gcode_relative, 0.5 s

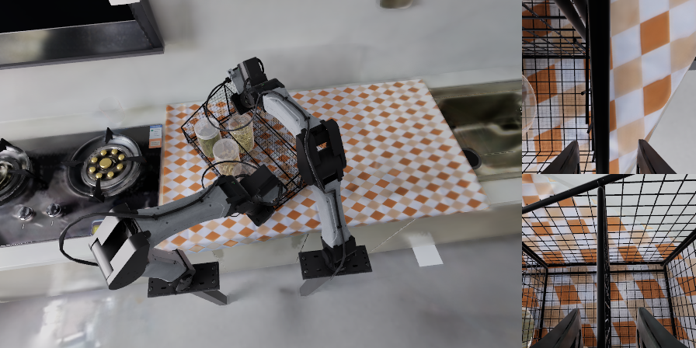R 534 12 162, 58 37 -73, 53 -85 0, 36. L 159 -28 92, 18 -29 -94, -83 -55 1, 36. Camera -152 -7 891, 48 -3 -88, -11 -99 -2

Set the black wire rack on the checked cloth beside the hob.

T1 G91 G1 X0.2 Y0.4 Z-0.5 A0.0 B0.0 C0.0 S36.3
T2 G91 G1 X-0.3 Y-0.4 Z0.0 A-0.2 B0.0 C0.1 S35.8
